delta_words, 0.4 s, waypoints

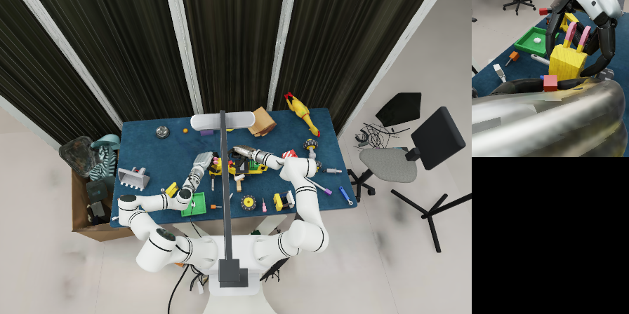R -31 1238 594, -74 47 -49, -55 1 83, 15, tips -5 93 117, -20 109 146, -18 82 83, -33 77 73, -53 77 67. L -90 1255 590, 69 72 6, -9 -1 100, 45, tips -4 88 142, 13 128 162, 19 77 104, 39 77 99, 54 76 80. Camera 1356, 0 89 45, 100 0 0

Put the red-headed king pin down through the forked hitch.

R down 10 near 1 tipaway 0 close 15t500500500i500500500 L right 0 tipnear 1 cw 1 close 45t500499501i500499500r500500500
